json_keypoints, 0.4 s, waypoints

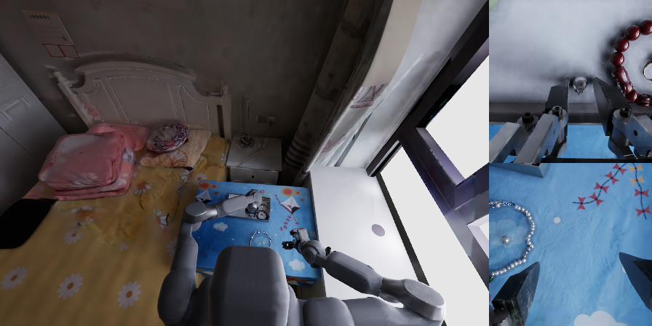R 379 -233 127, 45 16 -88, 35 -94 0, 78. L 563 -9 14, 13 -1 -99, -5 -100 0, 24. Camera -42 10 1292, 64 4 -76, 9 -100 2
{"right": {"points": [325.3, -252.8, 232.9, 362.0, -187.2, 127.3, 395.9, -278.9, 127.3]}, "left": {"points": [548.2, -8.1, 133.3, 562.2, -30.7, 14.3, 564.4, 13.0, 14.3]}}

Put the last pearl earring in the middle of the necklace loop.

{"right": {"points": [325.2, -252.8, 233.1, 362.0, -187.1, 127.5, 395.8, -279.4, 127.6]}, "left": {"points": [549.2, -8.5, 131.1, 562.9, -26.6, 11.9, 564.7, 9.0, 12.1]}}
